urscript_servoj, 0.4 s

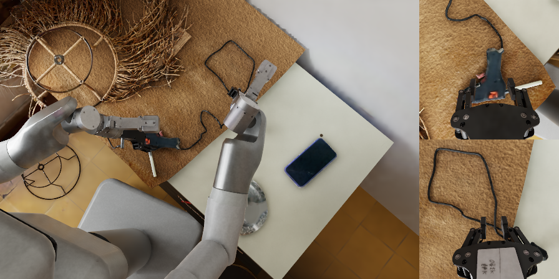R joints 39 11 -23 -67 74 60 -47, 611 -164 68, 50 13 -86, -9 -98 -19, 25. L joints -15 25 35 -111 14 63 -55, 374 22 73, 26 -51 -82, -89 -45 -1, 53. Camera 233 -234 1204, 18 9 -98, 44 -90 0
servoj([0.6877, 0.2001, -0.3929, -1.1650, 1.2851, 1.0426, -0.8247]) # right
rq_move(164) # right
servoj([-0.2547, 0.4387, 0.6157, -1.9440, 0.2481, 1.0935, -0.9561]) # left
rq_move(62) # left

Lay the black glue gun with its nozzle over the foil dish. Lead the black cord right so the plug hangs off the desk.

servoj([0.7887, 0.1844, -0.5318, -0.8830, 1.1661, 0.9092, -0.5845]) # right
rq_move(168) # right
servoj([-0.2634, 0.3028, 0.6780, -1.7467, 0.2813, 0.9983, -0.8714]) # left
rq_move(65) # left
